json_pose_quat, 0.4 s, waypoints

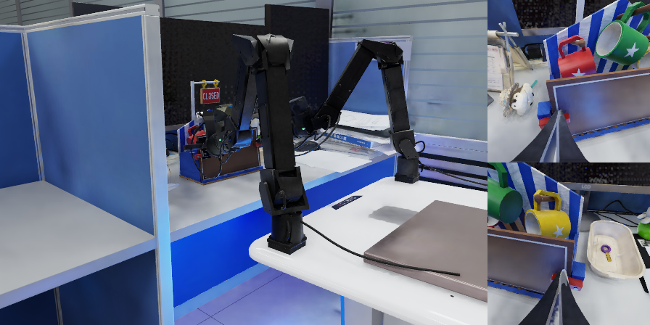R 413 -101 102, 93 11 -34, 12 -99 1, 0. L 434 132 102, 90 -27 -35, -29 -96 -2, 0. Camera -442 910 365, 65 -71 -25, -74 -68 0
{"right": {"position": [0.413, -0.101, 0.102], "rotation": [0.030, -0.818, -0.052, -0.572], "gripper": 0.000}, "left": {"position": [0.434, 0.132, 0.102], "rotation": [0.077, 0.811, -0.124, 0.566], "gripper": 0.000}}

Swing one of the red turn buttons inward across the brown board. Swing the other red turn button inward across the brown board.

{"right": {"position": [0.413, -0.097, 0.099], "rotation": [0.033, -0.818, -0.053, -0.571]}, "left": {"position": [0.434, 0.129, 0.101], "rotation": [0.078, 0.809, -0.123, 0.570]}}
